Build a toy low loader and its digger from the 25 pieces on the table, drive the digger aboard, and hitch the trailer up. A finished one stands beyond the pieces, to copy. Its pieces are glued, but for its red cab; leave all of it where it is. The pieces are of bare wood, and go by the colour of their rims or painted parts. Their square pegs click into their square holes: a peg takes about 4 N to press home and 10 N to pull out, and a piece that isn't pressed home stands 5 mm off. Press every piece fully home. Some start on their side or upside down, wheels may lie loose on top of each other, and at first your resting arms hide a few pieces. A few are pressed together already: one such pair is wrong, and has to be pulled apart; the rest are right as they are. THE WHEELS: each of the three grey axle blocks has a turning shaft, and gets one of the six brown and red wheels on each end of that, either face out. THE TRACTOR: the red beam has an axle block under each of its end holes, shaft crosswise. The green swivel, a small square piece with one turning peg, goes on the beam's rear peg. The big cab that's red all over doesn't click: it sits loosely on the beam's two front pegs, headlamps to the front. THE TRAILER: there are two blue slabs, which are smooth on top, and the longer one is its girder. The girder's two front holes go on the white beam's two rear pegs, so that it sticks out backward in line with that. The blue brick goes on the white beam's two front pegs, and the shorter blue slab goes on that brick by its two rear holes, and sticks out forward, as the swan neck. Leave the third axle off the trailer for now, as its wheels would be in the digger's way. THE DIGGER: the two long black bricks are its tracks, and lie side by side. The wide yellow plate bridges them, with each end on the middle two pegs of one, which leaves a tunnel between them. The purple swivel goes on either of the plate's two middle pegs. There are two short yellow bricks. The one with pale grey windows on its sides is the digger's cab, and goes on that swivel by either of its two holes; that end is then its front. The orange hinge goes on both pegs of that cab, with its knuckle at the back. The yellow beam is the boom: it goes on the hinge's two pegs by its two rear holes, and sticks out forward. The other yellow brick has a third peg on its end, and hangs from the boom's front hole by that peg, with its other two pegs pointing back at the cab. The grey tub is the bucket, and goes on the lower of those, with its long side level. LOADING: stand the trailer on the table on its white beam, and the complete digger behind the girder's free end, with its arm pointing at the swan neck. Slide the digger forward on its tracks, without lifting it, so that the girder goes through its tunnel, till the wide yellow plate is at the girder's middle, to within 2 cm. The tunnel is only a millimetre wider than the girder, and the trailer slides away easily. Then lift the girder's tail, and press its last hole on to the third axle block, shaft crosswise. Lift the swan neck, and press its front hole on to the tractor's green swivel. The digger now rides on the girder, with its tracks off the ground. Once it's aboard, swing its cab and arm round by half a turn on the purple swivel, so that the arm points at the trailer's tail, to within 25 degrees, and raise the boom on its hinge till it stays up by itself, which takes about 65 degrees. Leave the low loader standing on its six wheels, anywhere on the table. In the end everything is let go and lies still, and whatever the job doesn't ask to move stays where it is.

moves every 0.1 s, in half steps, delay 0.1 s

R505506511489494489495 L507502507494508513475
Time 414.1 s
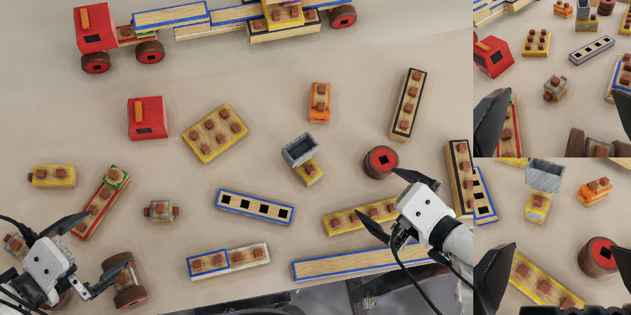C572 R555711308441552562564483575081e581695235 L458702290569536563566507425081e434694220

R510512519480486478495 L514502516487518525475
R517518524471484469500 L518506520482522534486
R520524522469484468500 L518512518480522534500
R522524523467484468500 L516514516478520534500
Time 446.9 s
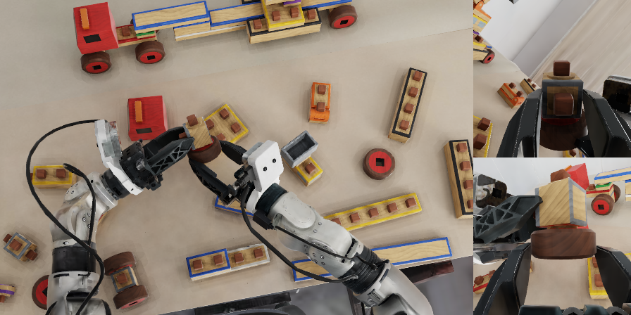C572 R490703322424514563564533570051e559704263 L486697326583474549522435428031e447699260

R501470508507502507490 L507518495494502503490
R501470506507502507490 L507518495494502503490
R499470506507502507490 L507518495494502503490
R499470506509502507490 L505518494494504503490
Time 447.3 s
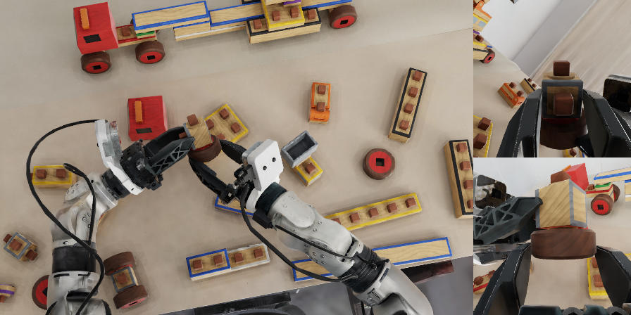C572 R490703322424514563564533569051e559704264 L486697327583474549523435428031e447699260

R499470506509502507490 L505518493494504503490
R499470506509502507490 L505516494494504503490
R499470506509500509490 L505516494496502504490
R501470506509502507490 L505516494496502504490
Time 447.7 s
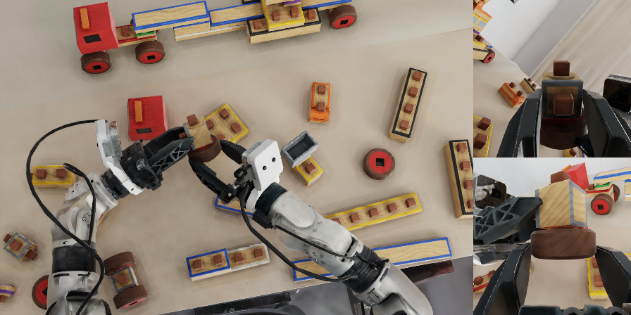C572 R490703322424514563564533569051e559704264 L486697327583474549522435428031e447699260

R501470506507502507490 L505516494496502504490
R501472506507502507490 L505516494494502503490
R500472504507502507490 L505516494494502503490
R500472504507500507490 L505518494494504503490
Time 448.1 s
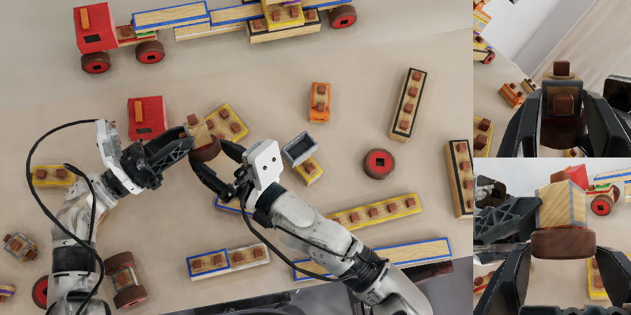C572 R490703323424514563564533569051e559704264 L486696327583474549523435427031e447699260

R500472504507500507490 L505518494494504501490
R500472504507500507490 L505518494494504501490
R499472506507502507490 L505518494494502503490
R501472506507502507490 L505518494494502503490
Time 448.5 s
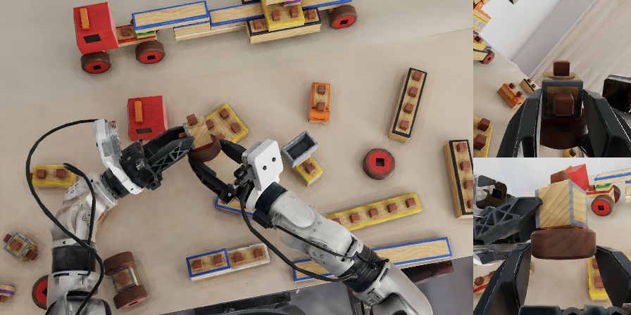C572 R490703322424514563564533570051e559704264 L486696327583474549522435427031e447699260

R502482504506502505490 L504512496496502504490
R500488502504500502490 L502508498498500502490
R500494502502500502490 L502504498
R500498500500500500490 L502502500500500502490
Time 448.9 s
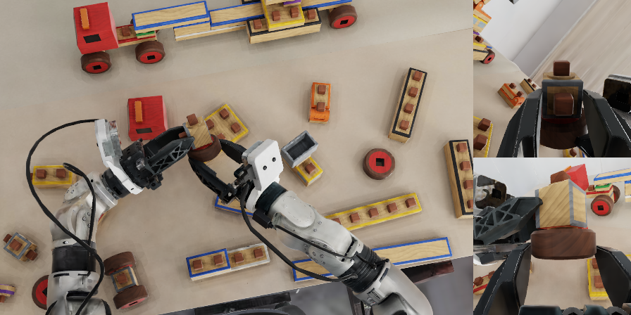C572 R490703323424514563564533569051e559704264 L486696327583474549523435427031e447699260

R500500498
R500502496
R503504492
R503508490
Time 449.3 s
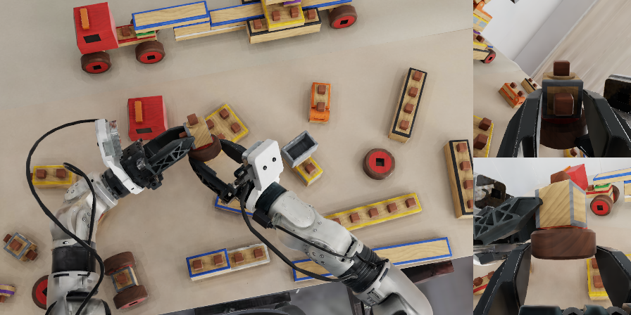C572 R490703322424514564564534569051e559704264 L487697327584475549523435428031e447699260

R503506492
R501504494
R501504494
R501504494
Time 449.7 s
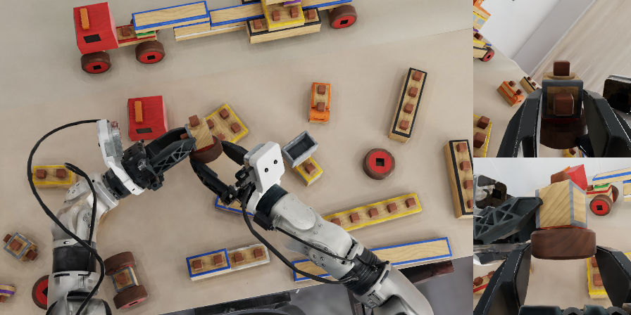C572 R491703322424513564564534569051e560705263 L487697326584475548522435427031e448699260

R500504496
R500504496
R500504496
R500504496
R500504496
R500504496
R498504496
R498504496
R500504496
R500502498
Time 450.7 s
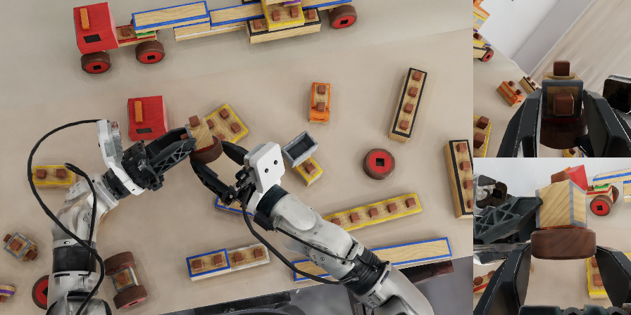C572 R491703322424513564564533569051e560705263 L487697326584475548522435427031e448699260

R498500500
hold
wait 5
R500500500500500500520
R500500500500500502520
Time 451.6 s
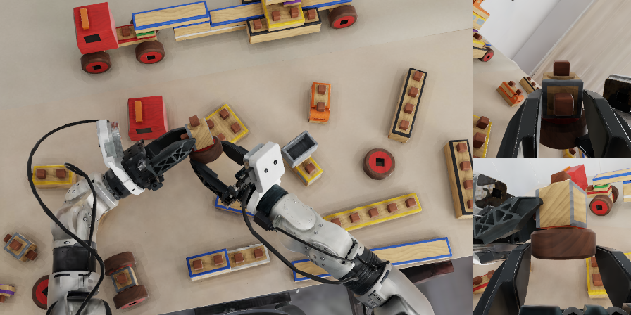C572 R491703322424513564564533569053e560705263 L487697326584475549523435428031e448699260

R500498500500500500516
L505490494502504496490
R502504500 L504490496502504496490
R504508502 L504492496
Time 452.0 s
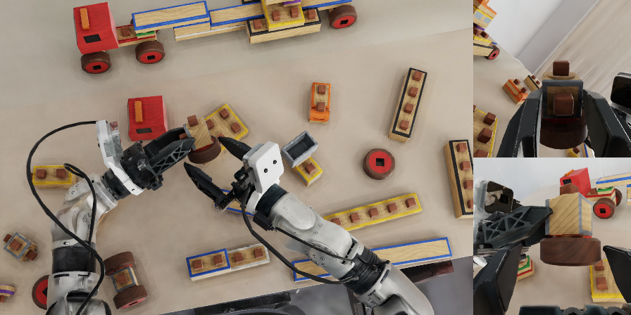C572 R490702322423512563563533571069e560704263 L486698327584477550524434429031e447699260

R504508502 L504492496
R513508495 L504492498
R524506487 L504492498
R528506481 L502494498
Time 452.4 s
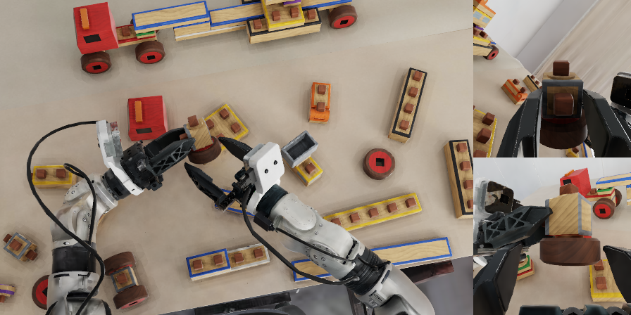C572 R491701321423512563563532571069e561704262 L486698327584477550524434429031e447699260

R528506481 L504494498
R524506485 L502492498
R520506486 L504492498
R517506490 L504492498
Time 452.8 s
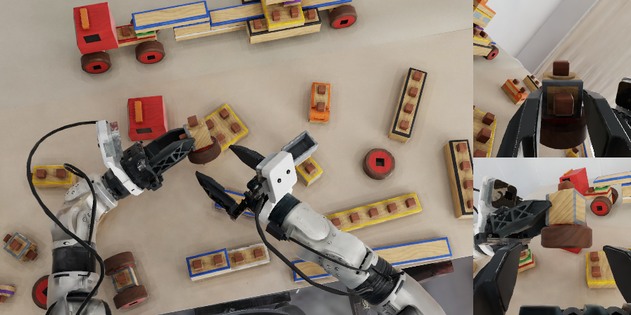C572 R495701317423512563563532571069e565704259 L486698327584477550524434429031e447699260

R519508490 L504492498
R519508492 L504492498
R519508490 L504492498
R515508494 L504492498
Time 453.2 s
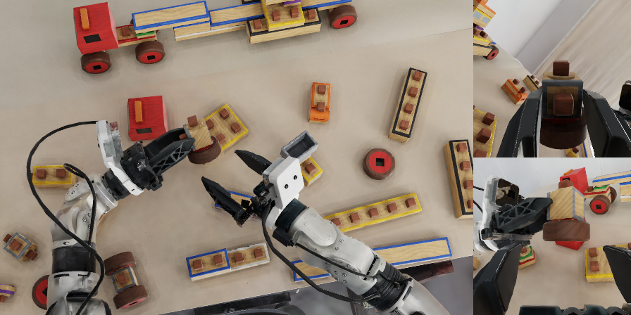C572 R497701315423512563563532571069e567704258 L486698327584477550524434429031e447699260

R510508499 L504492498
R508508501 L504492498
R508510503 L502494498
R508510503 L502496498
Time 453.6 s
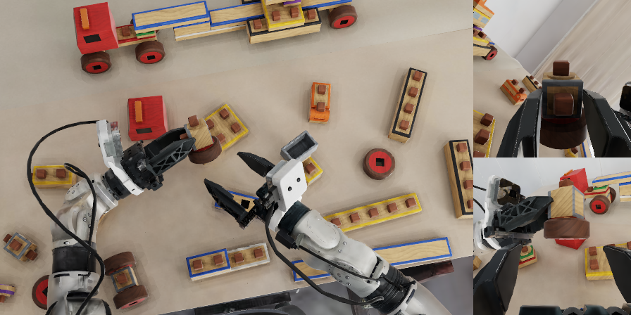C572 R498700315423512563563532571069e567703257 L487698327584476549523434428031e448699260

R508512503
R508512503
R508512503
R508512503
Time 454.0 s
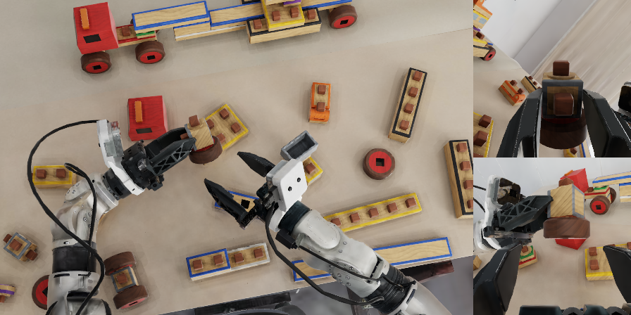C572 R498700315423512563563533571069e567703257 L487697326584476549523434428031e448699260

R508512503
R506510503
R504508502
R504504502
R502504500
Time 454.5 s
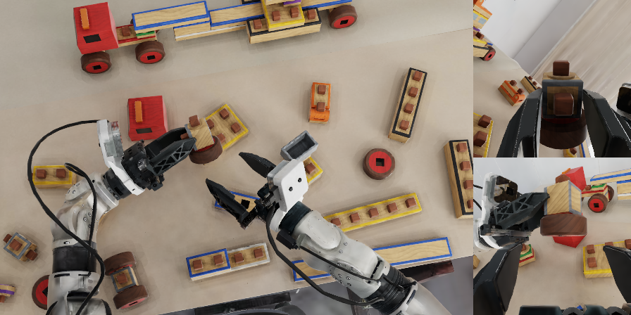C572 R498701315424513564564533570069e569702256 L487697326584476549523434428031e448699260

R502504500
R502504500
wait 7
R530502503495502491506
R560502507492506483506
R574500506488506479500
R574496506488504481500
R576496507488504481500
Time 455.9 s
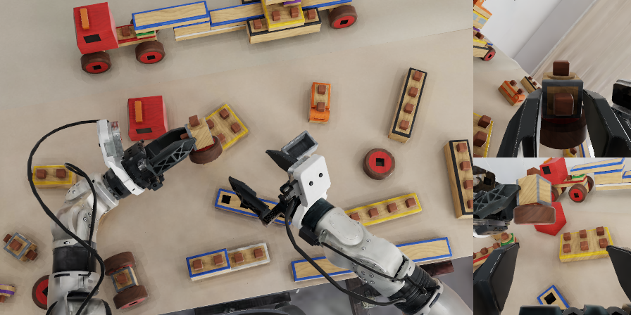C572 R511703317429526566571528565075e576696255 L487697326584476549523434428031e448699260

R576496507488504481500
R576494507488504481500
R579494509488506479500
R581496511488508479500
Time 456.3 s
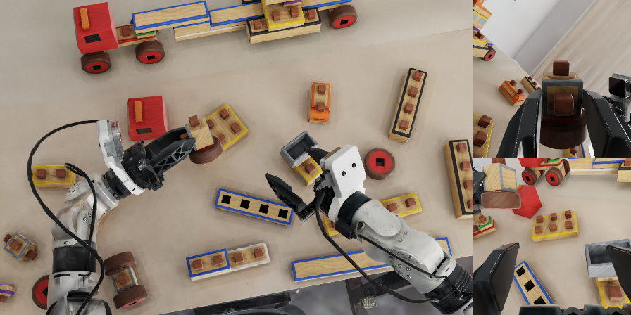C572 R525703318436541565576522561075e583686252 L487697326584476549523434428031e448699260

R581498513488508479500
R583498513490508479500
R585500514490508479500
R583508513490508479500
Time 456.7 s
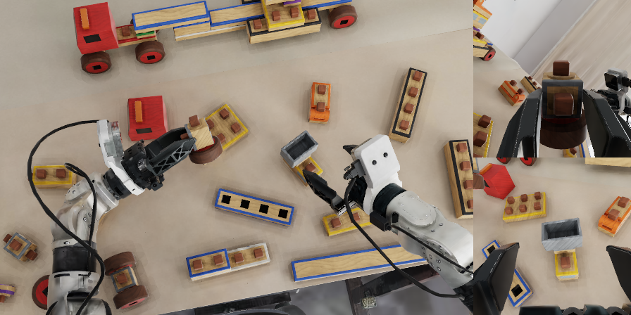C572 R539703319445554564581515557075e586677250 L487697326584476549523434428031e448699260

R583516515490508479500
R583524515490508479500
R579538515492508479500e500502500
R573552510492508481500
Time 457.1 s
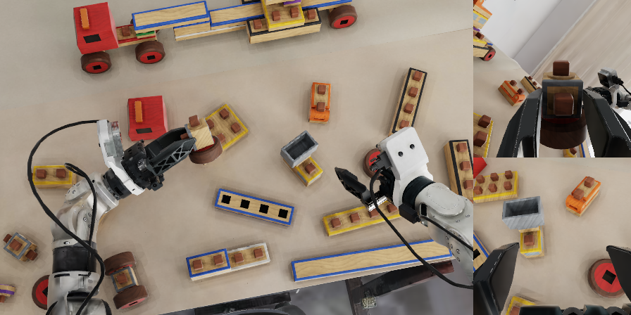C572 R551708321453564561584509554075e587673249 L487697326584476549523434428031e448699260

R565554509494508483500
R549538508495506487500
R535532508497504492500
R525528509499504492500
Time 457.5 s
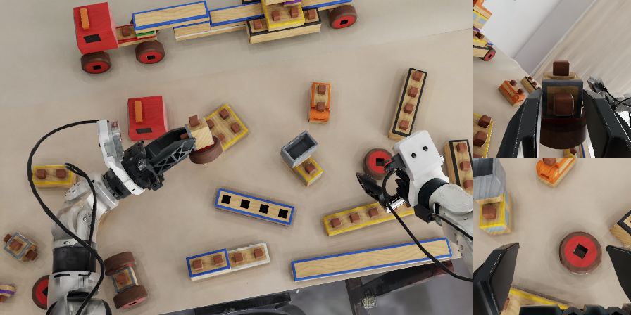C572 R559716321460570559586506551075e587675249 L487697326584476549523434428031e448699260

R523528509501504494500
R521524506501502494500
R519518508
R517514508500502496500
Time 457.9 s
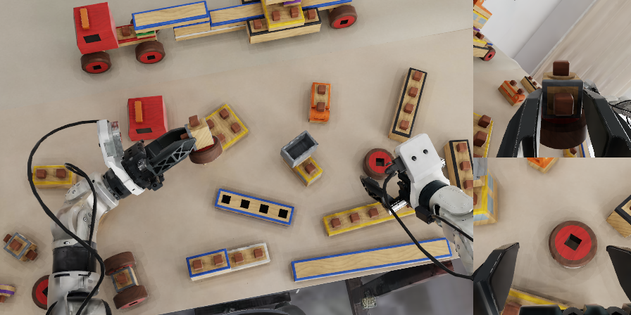C572 R561721321462571559586504551075e586678250 L487697326584476549523434428031e448699260

R515512508
R515510506500504496500
R515510506
R515508508
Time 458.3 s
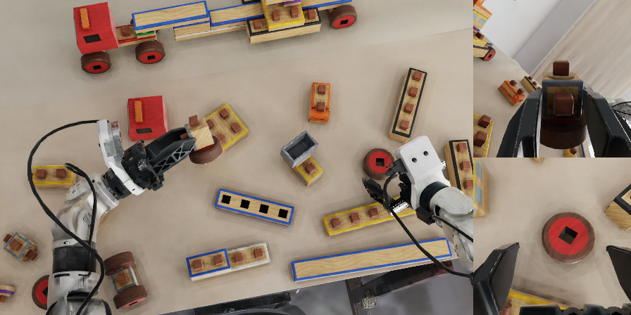C572 R563724321463572558586503550075e586679250 L487697326584476549523434428031e448699260

R511504507
R509498507
R507494507
R505494507
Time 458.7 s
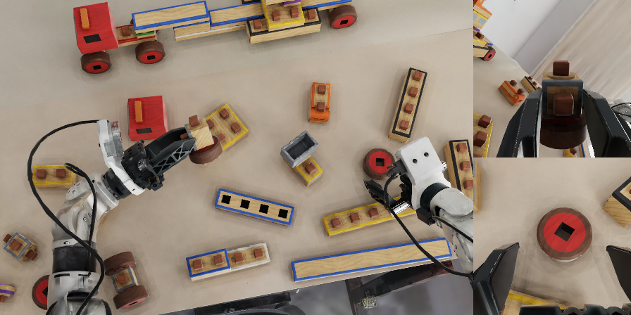C572 R564725322464573559587503550075e585680251 L487697326584476549523434428031e448699260

R505494507
R506494505
R506496505
R506494505
R506496505
R506496505
R506494505
R506496505
R506496505
R505496511502500498500
R502498516504500496500
R504500515
R507500509
R507496507
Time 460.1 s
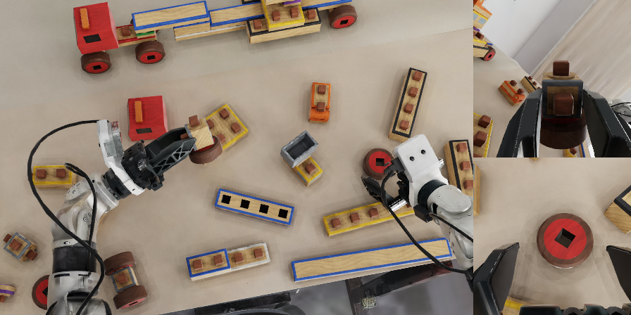C572 R563726323464572559586502551075e585680251 L487697326584476549523434428031e448699260

R507494507
R505496507
R507496505
R507494505
R507494507
R507494505
R507494505
R507494505
R507494505
R507494505
R507494505
R507496507
R509496509
R507502511
R503506508
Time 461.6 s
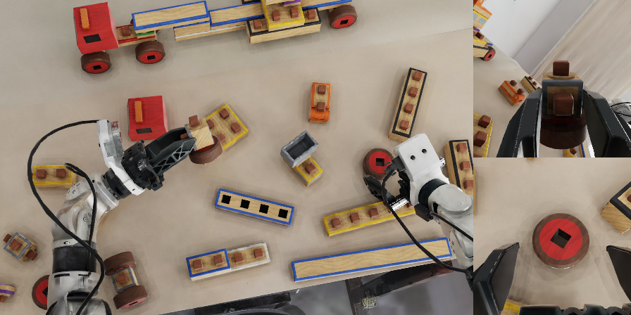C572 R564726324465572560587501550075e585681252 L487697326584476549523434428031e448699260

R501510508
R501510508
R501508508
R501506508
